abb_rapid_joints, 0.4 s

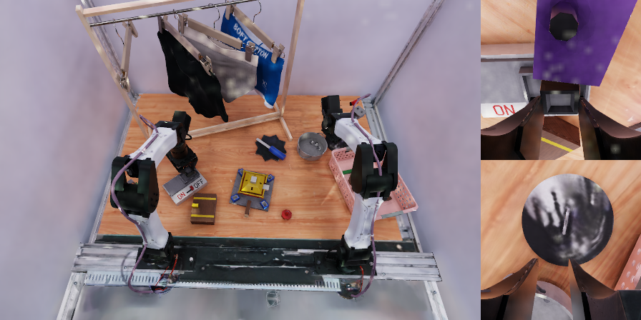R joints 6 118 90 -33 34 51, 488 -331 72, 46 -52 -72, -80 -60 -7, 29. L joints -7 101 75 -56 -7 -47, 321 261 69, 13 10 -99, 65 -76 1, 33. Camera -165 40 956, 51 2 -86, 2 -100 -1
T_ROB_R: MoveAbsJ [5.9,117.8,90.2,-32.6,34.4,50.8], vmax, fine, tool0;
T_ROB_R: g_MoveTo 28.9;
T_ROB_L: MoveAbsJ [-7.0,101.1,74.6,-56.2,-6.8,-46.9], vmax, fine, tool0;
T_ROB_L: g_MoveTo 33.5;

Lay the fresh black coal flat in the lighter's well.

T_ROB_R: MoveAbsJ [6.3,124.7,99.6,-43.7,41.1,60.7], vmax, fine, tool0;
T_ROB_R: g_MoveTo 27.9;
T_ROB_L: MoveAbsJ [-6.9,101.4,74.0,-56.3,-6.8,-47.2], vmax, fine, tool0;
T_ROB_L: g_MoveTo 0.0;
